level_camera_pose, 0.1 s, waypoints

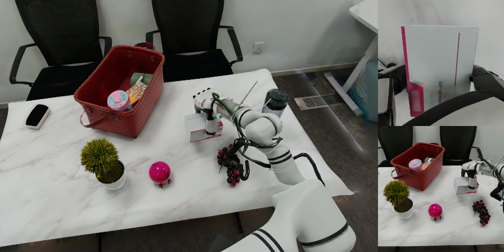R 56 733 581, 0 100 -1, -30 1 95, 72, tips 46 40 153, 45 138 164, 17 89 88, 0 92 82, -18 95 79. Camera 849, 0 79 61, 100 0 0
R514683395500600499470501595072t500500500i500500500m500500500r500500500l500500500

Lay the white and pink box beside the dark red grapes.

R504687377501600501447500585029
